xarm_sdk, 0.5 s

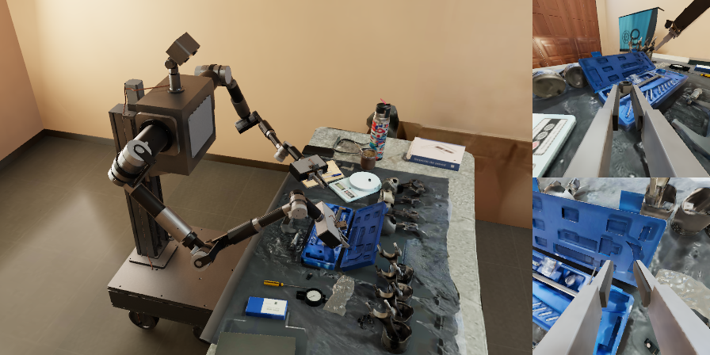R 776 -203 126, 58 27 -77, 32 -94 -8, 21. L 636 152 110, 72 -68 -17, -69 -73 1, 11. Base. Head 0 43. Camera 855 -1542 1304, -22 79 -56, 96 27 0
right.set_servo_cartesian([775.7, -203.4, 126.2, -173.7, -39.5, 14.6])
right.set_gripper_position(220)
left.set_servo_cartesian([635.9, 152.2, 109.7, 178.1, -80.2, -41.4])
left.set_gripper_position(117)
base.move(0.0, 0.0, 0.0)
head.move(0.0, 43.0)

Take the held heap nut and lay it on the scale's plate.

right.set_servo_cartesian([782.6, -387.2, 130.5, -179.8, -38.8, 4.7])
right.set_gripper_position(224)
left.set_servo_cartesian([635.8, 152.3, 109.4, 178.4, -80.2, -41.7])
left.set_gripper_position(64)
base.move(0.0, -0.1, -0.3)
head.move(0.0, 42.9)
